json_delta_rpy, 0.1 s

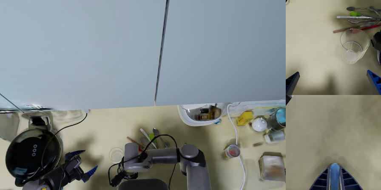R 224 54 21, -17 17 -97, 75 66 -1, 13. L 293 233 183, 52 -63 -58, -77 -64 0, 102. Camera 70 -25 1315, 46 -3 -89, -6 -100 0

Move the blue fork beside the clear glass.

{"right": {"position": {"x": -2.6, "y": 2.9, "z": 0.4}, "rotation": {"roll": 0.3, "pitch": -0.1, "yaw": -0.5}, "grip": 0.00}}
